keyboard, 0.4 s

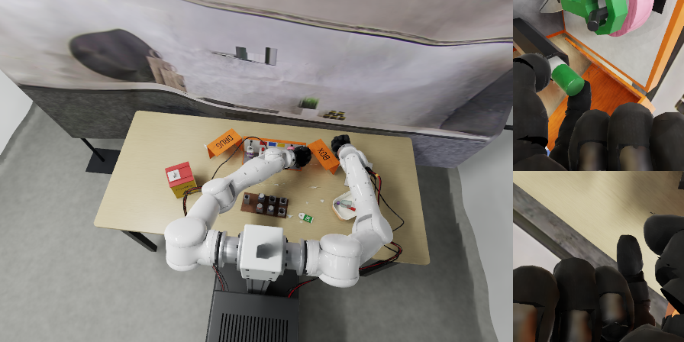R 417 1256 757, 0 100 0, -16 0 -99, 11, tips -32 -153 182, -17 -166 180, -25 -129 97, -21 -133 86, 2 -125 79. L 242 1280 730, 6 96 29, 87 -19 46, 25, tips -35 131 200, -15 160 194, -20 121 109, -9 124 99, -1 122 84. Camera 1372, 1 89 46, 100 -1 0

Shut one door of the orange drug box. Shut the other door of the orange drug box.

R> x1 L> r8 z3 thumb -1 -1 0 index -1 1 1
